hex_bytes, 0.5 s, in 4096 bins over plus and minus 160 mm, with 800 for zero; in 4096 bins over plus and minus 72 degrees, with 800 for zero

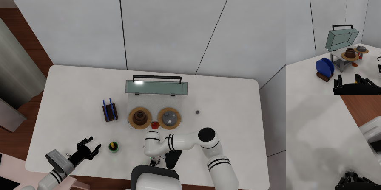R 78 1269 191, 11 99 -6, -49 1 -87, 15. L -207 1121 244, 59 38 71, 77 0 -64, 45. Camera 1284, 1 92 39, 100 -1 0

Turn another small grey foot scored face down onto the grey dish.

8197E366C84379D808D4880080080080080080048F
